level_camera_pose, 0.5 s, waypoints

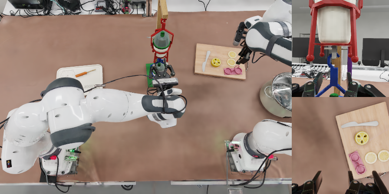R 481 778 509, -1 100 0, 39 0 92, 50. L 66 798 510, -12 -15 98, 99 -2 12, 46. Camera 1045, -1 93 36, 100 1 0
R620694377499600500539500592050 L517700378488485598599498512046

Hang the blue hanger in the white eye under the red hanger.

L516700376488486598599499512046
